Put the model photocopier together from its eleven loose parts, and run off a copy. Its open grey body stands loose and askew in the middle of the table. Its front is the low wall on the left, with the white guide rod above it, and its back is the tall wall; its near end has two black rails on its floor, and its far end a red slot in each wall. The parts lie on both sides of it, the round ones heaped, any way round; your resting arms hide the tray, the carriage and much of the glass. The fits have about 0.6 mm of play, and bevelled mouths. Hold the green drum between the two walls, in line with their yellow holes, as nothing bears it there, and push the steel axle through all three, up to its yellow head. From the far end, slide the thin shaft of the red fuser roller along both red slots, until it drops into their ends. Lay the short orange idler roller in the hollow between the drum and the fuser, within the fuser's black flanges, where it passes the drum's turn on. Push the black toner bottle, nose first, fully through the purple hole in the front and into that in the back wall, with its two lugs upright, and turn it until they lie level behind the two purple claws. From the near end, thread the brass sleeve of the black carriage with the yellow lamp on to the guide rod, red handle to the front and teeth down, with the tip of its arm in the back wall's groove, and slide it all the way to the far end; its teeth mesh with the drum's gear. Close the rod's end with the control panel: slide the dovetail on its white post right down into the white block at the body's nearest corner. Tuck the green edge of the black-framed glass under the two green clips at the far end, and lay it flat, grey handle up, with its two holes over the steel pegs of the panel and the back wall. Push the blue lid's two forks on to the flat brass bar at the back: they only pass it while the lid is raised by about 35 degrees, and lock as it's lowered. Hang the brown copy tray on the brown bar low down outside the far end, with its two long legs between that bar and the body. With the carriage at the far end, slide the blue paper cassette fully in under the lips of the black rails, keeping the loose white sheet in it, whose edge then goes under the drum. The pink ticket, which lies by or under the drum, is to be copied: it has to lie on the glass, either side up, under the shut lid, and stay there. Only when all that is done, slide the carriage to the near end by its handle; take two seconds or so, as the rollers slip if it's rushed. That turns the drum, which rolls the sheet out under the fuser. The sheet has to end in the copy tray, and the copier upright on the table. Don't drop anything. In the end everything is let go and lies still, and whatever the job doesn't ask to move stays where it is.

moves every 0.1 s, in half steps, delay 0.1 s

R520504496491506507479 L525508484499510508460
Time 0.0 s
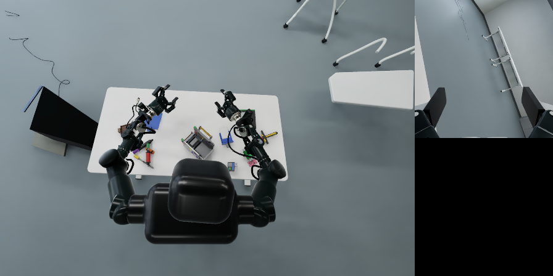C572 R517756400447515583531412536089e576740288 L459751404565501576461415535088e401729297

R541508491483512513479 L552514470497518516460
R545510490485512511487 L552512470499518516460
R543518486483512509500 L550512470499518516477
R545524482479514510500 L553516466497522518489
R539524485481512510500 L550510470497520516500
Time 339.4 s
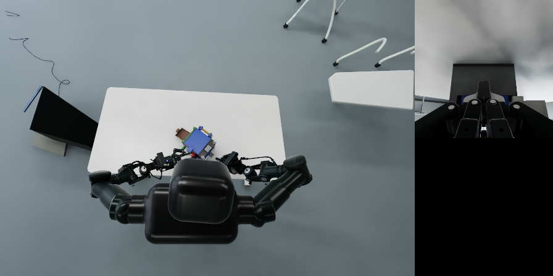C572 R517806320444571544438500421003e596714286 L483792322590525535537499407028e386735274

L487498515e499504490
L485500515
L485500515
L487500513
L483500517
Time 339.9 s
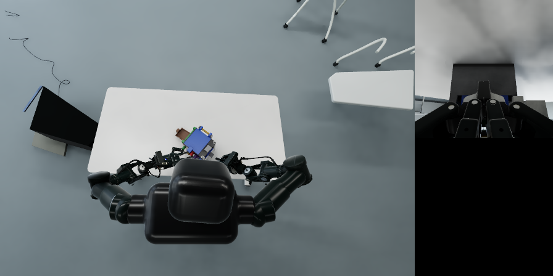C572 R517806320444571544438500421003e596714286 L481792323591524535536499407029e385735273

L480500520
L482500522
L484500519
L487500517e499504492
L491500515e502506494
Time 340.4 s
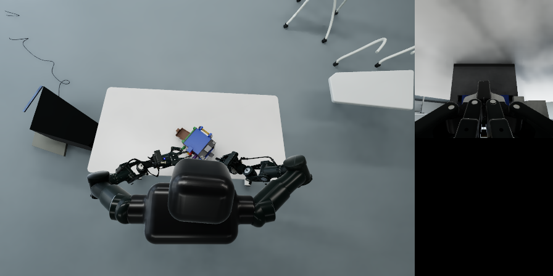C572 R517806320444571544438500421003e596714286 L479792324591525535536499407029e385735273

L495500510
L497500506
L498498504
L498498504
L498500504
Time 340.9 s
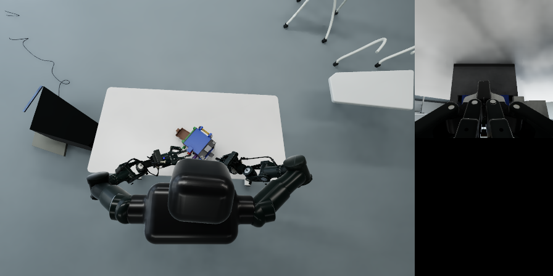C572 R517806320444571544438500421003e596714286 L479792326590525536537499407029e385735273

hold
hold
hold
hold
hold
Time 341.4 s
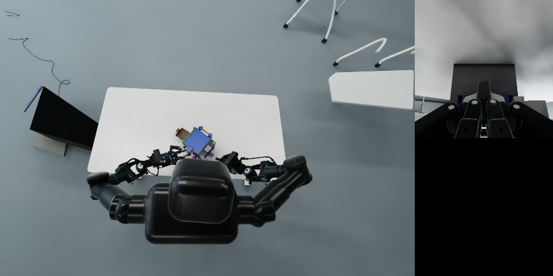C572 R517806320444571544438500421003e596714286 L478792326590525536538500407029e385735273

hold
L496500502
L491500507
L487500509
L487500511
